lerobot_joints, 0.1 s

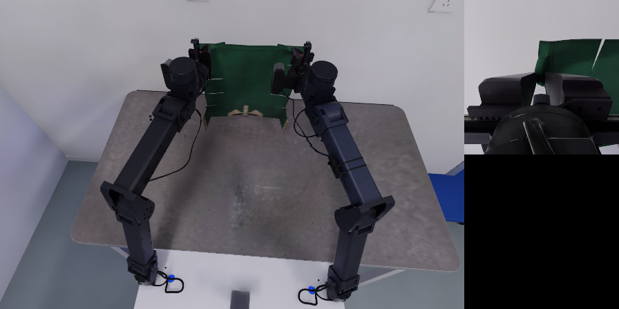R joints 22 112 128 -12 8 -93, 556 -108 486, 97 25 4, 5 -2 -100, 11. L joints -21 106 119 -8 -10 -87, 547 147 485, 99 -16 5, 5 1 -100, 12. Camera -138 25 972, 55 4 -83, 8 -100 1
{"right_j1.pos": 21.6, "right_j2.pos": 112.2, "right_j3.pos": 127.9, "right_j4.pos": -11.7, "right_j5.pos": 8.0, "right_j6.pos": -93.2, "right_grip.pos": 13, "left_j1.pos": -21.2, "left_j2.pos": 106.0, "left_j3.pos": 118.5, "left_j4.pos": -8.3, "left_j5.pos": -10.3, "left_j6.pos": -87.4, "left_grip.pos": 13}

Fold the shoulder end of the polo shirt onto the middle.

{"right_j1.pos": 23.6, "right_j2.pos": 104.8, "right_j3.pos": 119.0, "right_j4.pos": -25.9, "right_j5.pos": 9.8, "right_j6.pos": -87.1, "right_grip.pos": 0, "left_j1.pos": -23.3, "left_j2.pos": 99.6, "left_j3.pos": 111.6, "left_j4.pos": -23.9, "left_j5.pos": -11.9, "left_j6.pos": -94.0, "left_grip.pos": 0}
